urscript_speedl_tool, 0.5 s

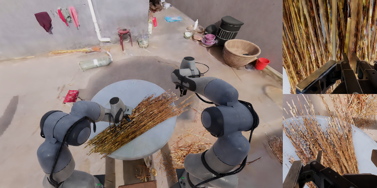R 304 861 740, 0 100 -1, 25 -1 -97, 87. L -144 1058 596, 17 98 12, -56 0 83, 13. Camera 1132, -2 76 65, 100 2 0

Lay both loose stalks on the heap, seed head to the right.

speedl(in_tool([0.000, 0.000, 0.000, 0.00, 0.00, 0.00]), a=5) # right
rq_move(0) # right
speedl(in_tool([0.000, -0.001, 0.000, 0.00, 0.00, 0.00]), a=5) # left
rq_move(255) # left
